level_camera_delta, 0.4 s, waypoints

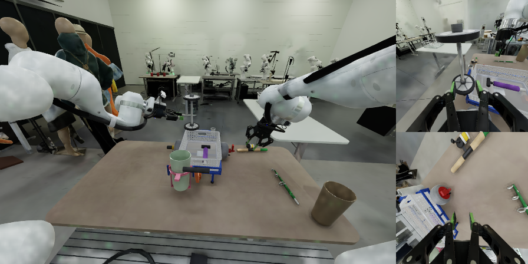R 285 419 645, -33 93 13, 77 35 -54, 37. L -94 330 812, 91 31 27, 28 -1 -96, 55. Camera 571, 1 47 88, 100 -1 0

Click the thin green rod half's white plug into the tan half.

R583541445501453468501 L500500500500500500500
